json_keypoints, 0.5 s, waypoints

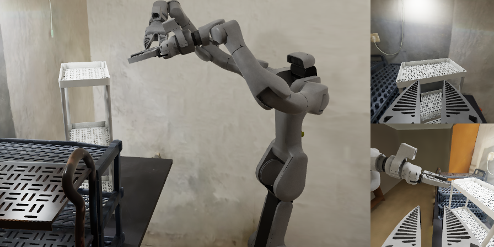R 337 -155 632, 36 85 -38, 92 -39 0, 54. L 458 -18 629, 87 -37 -31, -39 -92 0, 54. Base. Camera 848 1599 969, -33 -88 -34, -94 35 0
{"right": {"points": [292.9, -256.8, 677.0, 302.6, -140.1, 631.6, 370.6, -169.3, 631.5]}, "left": {"points": [352.6, 27.0, 666.7, 443.0, -51.9, 629.6, 472.0, 16.2, 629.3]}, "base": [0.0, 0.0, 0.000]}

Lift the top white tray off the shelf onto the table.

{"right": {"points": [293.0, -256.8, 677.0, 303.0, -140.2, 631.5, 370.5, -169.2, 631.4]}, "left": {"points": [352.6, 26.8, 666.7, 443.2, -51.5, 629.6, 471.8, 15.9, 629.4]}, "base": [23.7, -9.4, 0.035]}
